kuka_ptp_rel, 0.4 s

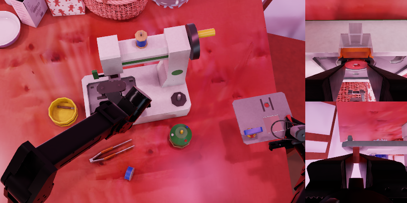R joints -45 63 37 -18 -43 -34, 287 -417 170, 85 14 -51, -16 99 0, 8. L joints -44 118 83 -33 -27 -47, 389 44 59, 56 10 -82, -16 99 1, 39. Camera -13 -43 1106, 36 -1 -93, -3 -100 0

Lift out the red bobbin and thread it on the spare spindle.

R: GRIP(0.0)
L: PTP_REL {A1 -2.49, A2 -0.71, A3 7.66, A4 -6.95, A5 1.29, A6 3.35}
L: GRIP(29.0)
